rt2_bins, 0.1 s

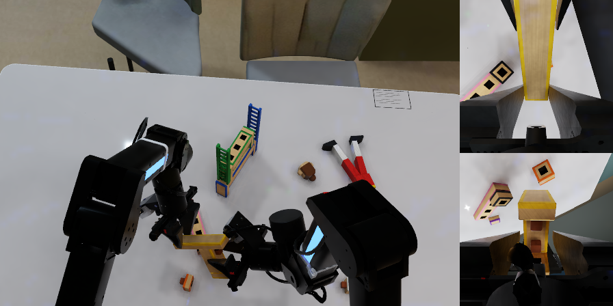R 284 -3 121, 22 84 -50, -80 45 40, 45. L 324 72 111, -50 -14 -85, -79 47 39, 31. Camera 6 -11 1023, 50 -2 -86, -4 -100 1

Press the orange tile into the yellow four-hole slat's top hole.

0 128 128 128 128 128 128 113 128 128 128 128 128 128 255
